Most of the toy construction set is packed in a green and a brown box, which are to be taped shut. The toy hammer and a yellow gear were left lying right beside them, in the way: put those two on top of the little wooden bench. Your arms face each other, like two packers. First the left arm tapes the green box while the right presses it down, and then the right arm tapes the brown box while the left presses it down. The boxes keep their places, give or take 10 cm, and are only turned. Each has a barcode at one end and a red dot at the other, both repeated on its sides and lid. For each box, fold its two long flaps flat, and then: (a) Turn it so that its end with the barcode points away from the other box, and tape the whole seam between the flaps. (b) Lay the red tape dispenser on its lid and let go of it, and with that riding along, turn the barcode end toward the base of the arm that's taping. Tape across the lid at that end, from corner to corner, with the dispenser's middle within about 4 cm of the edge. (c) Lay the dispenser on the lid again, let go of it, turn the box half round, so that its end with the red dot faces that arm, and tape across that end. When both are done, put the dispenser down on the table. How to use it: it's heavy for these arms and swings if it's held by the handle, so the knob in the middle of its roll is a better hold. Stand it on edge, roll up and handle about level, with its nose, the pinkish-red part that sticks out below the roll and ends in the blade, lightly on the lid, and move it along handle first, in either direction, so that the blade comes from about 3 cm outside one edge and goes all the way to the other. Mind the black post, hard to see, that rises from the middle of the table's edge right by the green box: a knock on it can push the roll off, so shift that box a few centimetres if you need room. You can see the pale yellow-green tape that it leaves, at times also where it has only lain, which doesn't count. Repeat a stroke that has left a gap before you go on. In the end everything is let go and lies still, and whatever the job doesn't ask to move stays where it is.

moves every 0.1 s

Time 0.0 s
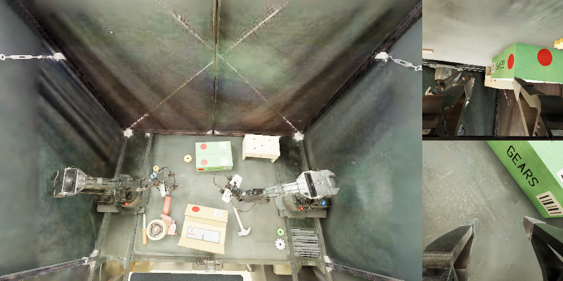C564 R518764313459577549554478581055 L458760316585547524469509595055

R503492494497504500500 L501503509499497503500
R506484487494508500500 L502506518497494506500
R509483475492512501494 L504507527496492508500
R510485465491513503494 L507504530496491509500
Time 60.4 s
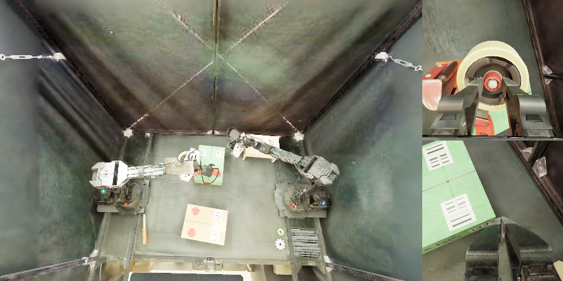C564 R526756368437571532547501589000 L470727334486589544535462586024

L501502507508520496490
L501502507508520494490
L502502507507521494490
L503502507506521494490
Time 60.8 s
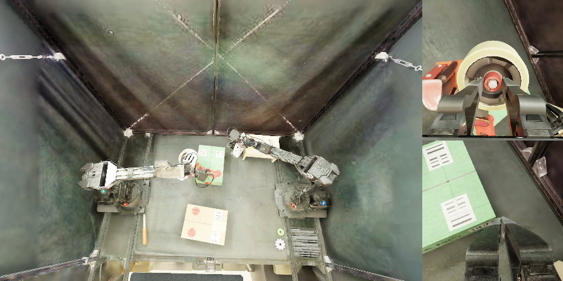C564 R526756368437571532547501589000 L472726336505585553551452571024

L503503507505521494490
L503504507505521493490
L503504509504521493490
L502504511503520493490
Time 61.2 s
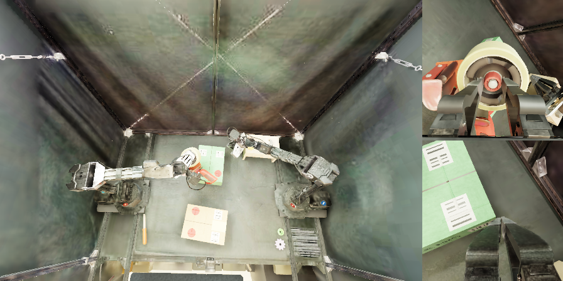C564 R526756368437571532547501589000 L474725338528580553564443552024

L502504511502520493490
L503505509501520493490
L505505509501520494490
L505506509501519495490
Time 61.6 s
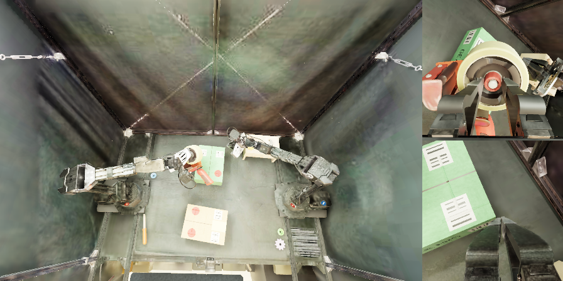C564 R526756368437571532547501589000 L475724341547576545571437532024

L506505512505517496490
L507504514509515496490
L509503516513513495490
L510502518515512494490
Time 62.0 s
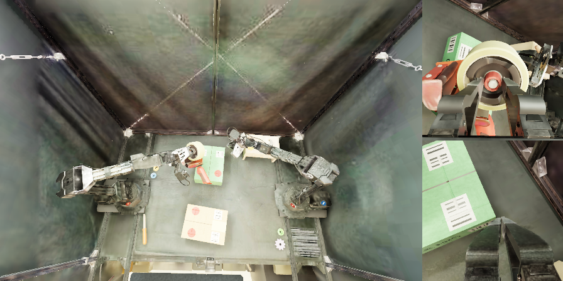C564 R526756368437571532547501589000 L478723345558569544572432511024

L512502523515510492490
L514500527515508489490
L515500531510505484490
L517503532505504482490
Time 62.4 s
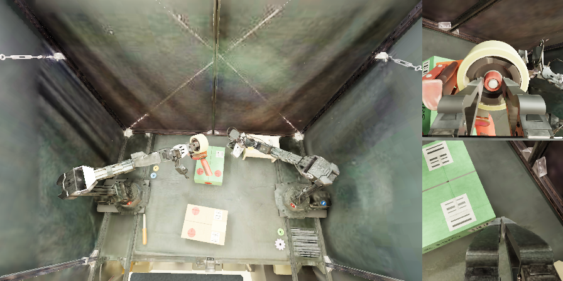C564 R526756368437571532547501589000 L482719353572550548562423489024

L516505532498503480490
L516505530493502479490
L515504526490504479490
L515504524489506481490
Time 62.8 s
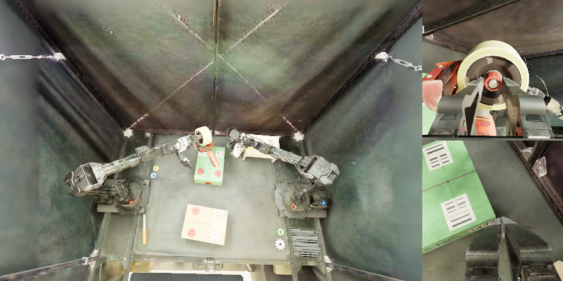C564 R526756368437571532547501589000 L487718363583532546540409490024

L514502524488507481490
L514497525487506480490
L514496525486508480490
L514497526485509481490
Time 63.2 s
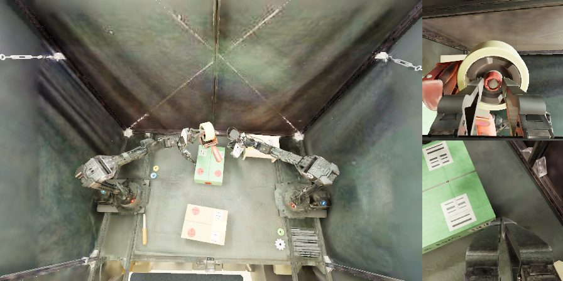C564 R526756368437571532547501589000 L493718372593517534518402502024

R498500494500501499500 L513502527486511483490
R495499488 L512507526486513484490
R490499475501500499500 L508512520488514487490
R486499466 L505514515490513489490
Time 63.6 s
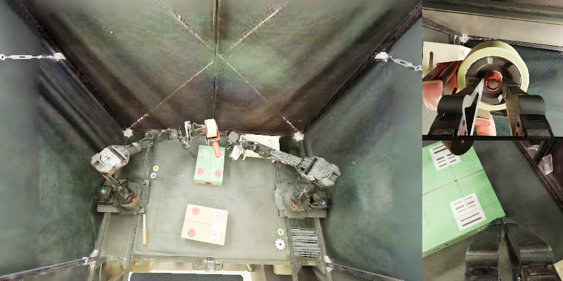C564 R525756365439572533548501588000 L496720378598508519506401512024

R485499462502499499500 L503514512492512490490
R486502463503499499500 L501515508495512491490
R488504468503498500500 L500514507497512492490
R490506473503497500500 L498512506498510492490
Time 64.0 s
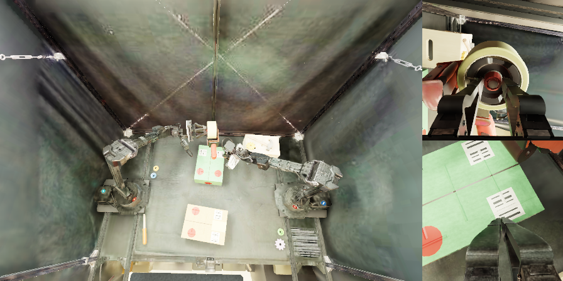C564 R519757350438571533549501587000 L498727379600501500501401514024

R493505481 L498508506498508493490
R496508488 L497509506499506493490
R498510493 L497509505500505494490
R500512496 L497510505500504494490
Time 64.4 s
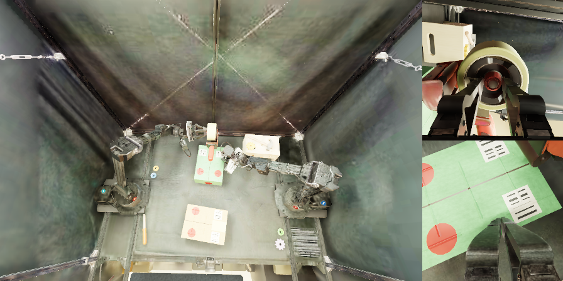C564 R517758346437570534548500588000 L498730379600497491498401512024

R501511497 L497505506498502495490
R502512497 L497503506497500496490
R503513498 L497502507497499496490
R503514497 L497504507496498497490
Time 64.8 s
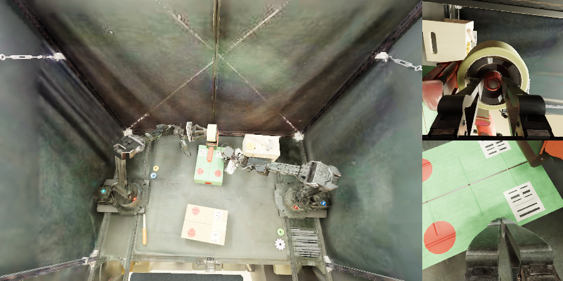C564 R517760346437570534547500588000 L499733379599496487497401511024

R503512497 L497502507496498497490
R503511497 L496502507496498497490
R504512498 L496504507497498497490
R503511498 L496502507497498496490
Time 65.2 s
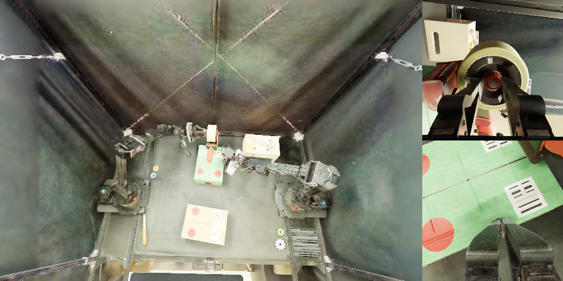C564 R518762345437570534547500588000 L498735379599496487498401511024

R502509498 L497500506497498496490
R502508498 L497498507496497497490
R502508498 L497497507496497497490
R502508498 L497496507496497497490
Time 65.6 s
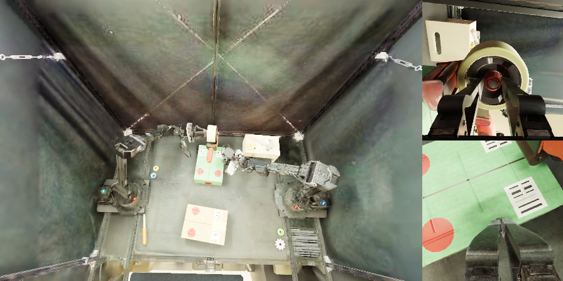C564 R518762345437569534547500588000 L498736379599496487497401510024

R502508498 L497496506496497496490
R502508498 L497498505496498497490
R503508498 L497501503497499499490
R502506498 L498502501
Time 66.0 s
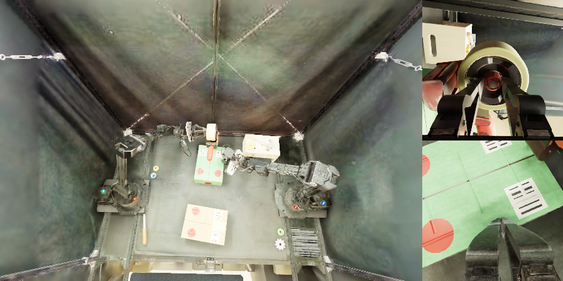C564 R517762345436569534547500588000 L498735381599493489494401513024

R502506498
R502505498
R502506498 L500502499
R502506498
R502506498
R502506498
R502506498
R502506498
R502506498
R502506498 L500503498
R502506498 L500506497
R502506498 L500510496
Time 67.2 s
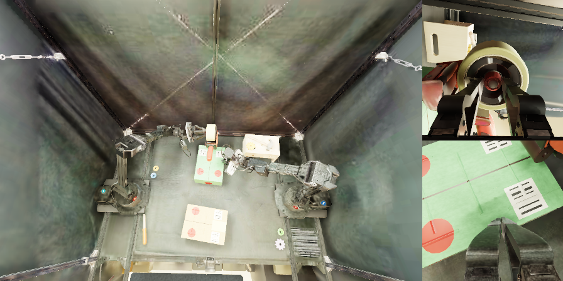C564 R517762345436569534547500588000 L497736380599493489495401514024

R502506498 L500512495
R502506498 L499511486
R502506498 L499508477
R502506498 L499507463
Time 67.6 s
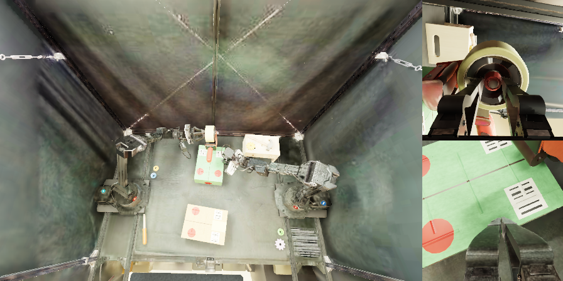C564 R517762345436569534547500588000 L496738379599491493492401513024

R502506498 L500507451501503502490
R502506498 L502507450500504502490
R502506498 L503509446500505503490
R502506498 L502510445499505503490
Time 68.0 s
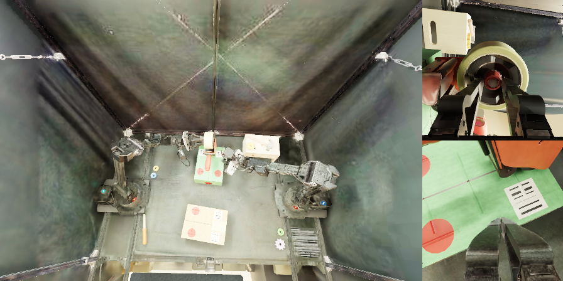C564 R517762345436569534547500588000 L494737367599490494490401512023

R502506498 L501511451499504504490
R502506498 L501510449499504504490
R502506498 L500511448500504504490
R502506498 L500511451500504503490
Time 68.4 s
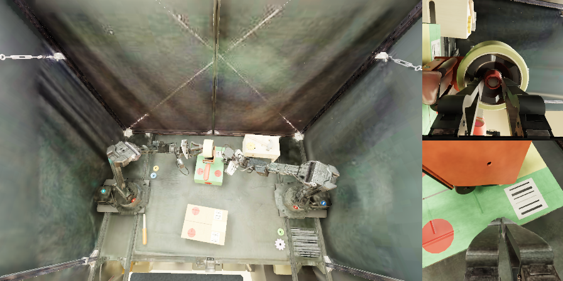C564 R517762345436569534547500588000 L494737355599490494491401513023

R502506498 L500511449500504503490
R502506498 L498511447499504503490
R502506498 L498511450499505504490
R502506498 L498511448499505504490
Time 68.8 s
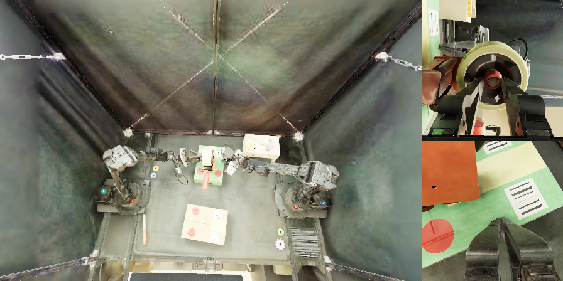C564 R517762345436569534547500588000 L492737341599489494490401513023

R502506498 L498511446500505504490
R502506498 L498511451500504504490
R502506498 L498509452500505504490
R502506498 L497507457500504504490
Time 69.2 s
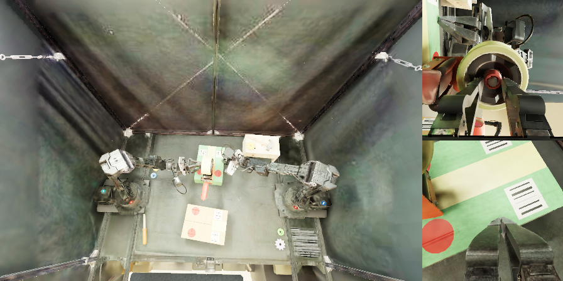C564 R517762345436569534547500588000 L492737330599490494491401513023

R502506498 L497507460500504503490
R502506498 L497506465500504503490
R502506498 L498506473500504503490
R502506498 L498506477501504503490
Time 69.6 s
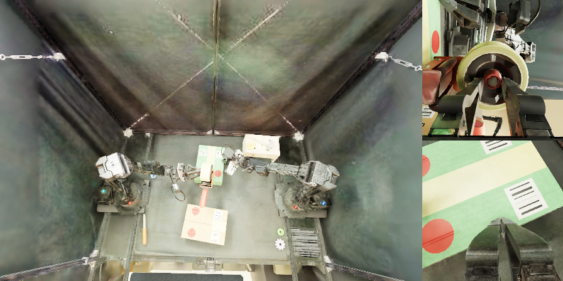C564 R517762345436569534547500588000 L491737321599491493492401514023

R502506498 L498506480501503503490
R502506498 L498506480501503502490
R502506498 L499506480501503502490
R502506498 L499505481501504502490
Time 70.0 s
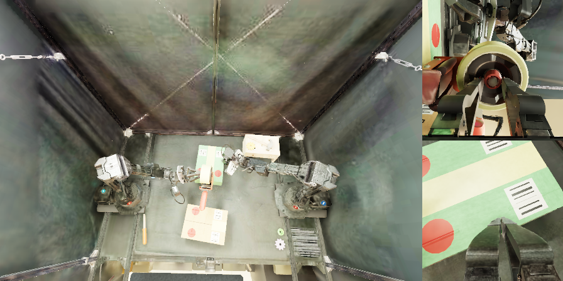C564 R517762345436569534547500588000 L490737318599491493492401514023

R502506498 L499505480501504502490
R502506498 L498505481501503502490
R502506498 L499505484501503502490
R502506498 L499504488501503502490
